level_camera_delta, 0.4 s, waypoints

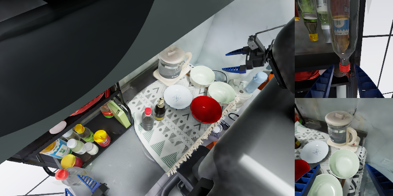R 403 553 541, -76 55 34, 40 -1 91, 102. L -238 558 5, -80 5 60, -60 1 -80, 45. Camera 771, 0 86 51, 100 0 0

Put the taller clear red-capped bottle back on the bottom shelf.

L466497524499504501501
